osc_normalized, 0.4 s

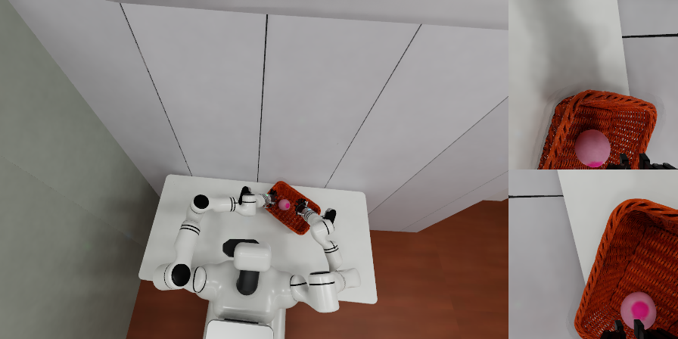R 427 -219 154, 59 19 -78, -80 21 -56, 17. L 456 -103 158, 45 -38 -80, 80 -21 56, 17. Camera -91 -12 1444, 48 2 -88, 7 -100 1

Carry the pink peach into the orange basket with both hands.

done
